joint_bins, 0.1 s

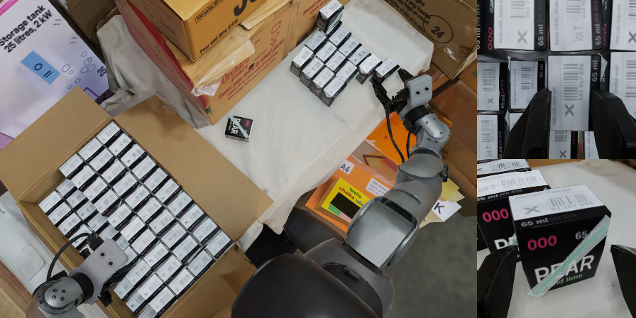R joints 3 -45 16 76 101 -40 54, 105 -507 42, 85 -45 -26, -46 -89 0, 59. L joints -88 72 -83 18 -36 3 -75, 292 166 110, -9 -47 -88, -99 13 3, 23. Camera 155 -19 854, 12 -15 -98, -78 -63 0

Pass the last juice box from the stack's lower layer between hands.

128 128 128 128 128 128 128 186 127 128 128 128 129 128 127 56
